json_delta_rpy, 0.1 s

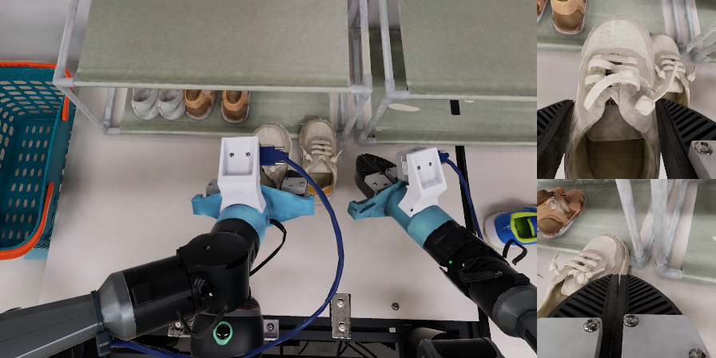R 303 -181 236, 75 43 -51, 36 -90 -22, 0. L 255 -11 286, 62 -17 -77, -3 -98 19, 64. Camera 88 -18 846, 29 0 -96, 3 -100 0

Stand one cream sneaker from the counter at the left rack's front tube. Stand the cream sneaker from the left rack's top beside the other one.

{"left": {"position": {"x": 6.2, "y": 0.9, "z": -11.9}, "rotation": {"roll": 0.4, "pitch": -0.3, "yaw": 0.7}, "grip": 0.25}}
